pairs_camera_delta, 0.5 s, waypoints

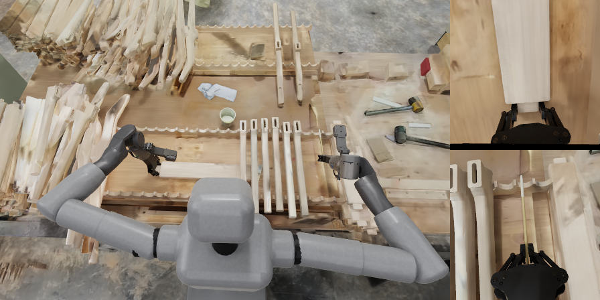R 423 29 1145, 3 -10 99, 100 3 -3, 6. L -304 86 1221, 18 49 85, -5 87 -49, 40. Camera 1117, -1 -50 -87

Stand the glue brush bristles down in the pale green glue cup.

R: position x=-1 y=-3 z=-2 rotation rx=+0.4 ry=-0.4 rz=+0.0 grip=-6 | L: position x=-1 y=+0 z=-1 rotation rx=+0.0 ry=-0.1 rz=-0.2 grip=-1
